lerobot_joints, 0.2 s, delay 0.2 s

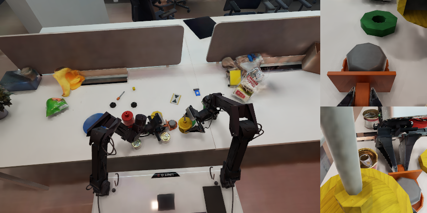R joints 6 107 69 -65 -60 -107, 276 -129 97, -21 85 -48, 97 24 -1, 74. L joints -34 115 41 45 32 19, 318 -24 23, 30 -86 -42, -94 -33 0, 14. Camera -153 14 913, 57 -2 -82, -6 -100 -2
{"right_j1.pos": 6.1, "right_j2.pos": 106.6, "right_j3.pos": 68.8, "right_j4.pos": -65.4, "right_j5.pos": -60.1, "right_j6.pos": -107.0, "right_grip.pos": 84, "left_j1.pos": -34.1, "left_j2.pos": 115.4, "left_j3.pos": 41.5, "left_j4.pos": 45.2, "left_j5.pos": 31.5, "left_j6.pos": 18.7, "left_grip.pos": 16}

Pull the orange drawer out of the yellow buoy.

{"right_j1.pos": 6.1, "right_j2.pos": 106.6, "right_j3.pos": 68.8, "right_j4.pos": -65.4, "right_j5.pos": -60.1, "right_j6.pos": -107.0, "right_grip.pos": 37, "left_j1.pos": -33.8, "left_j2.pos": 115.7, "left_j3.pos": 41.5, "left_j4.pos": 45.9, "left_j5.pos": 32.4, "left_j6.pos": 18.8, "left_grip.pos": 39}
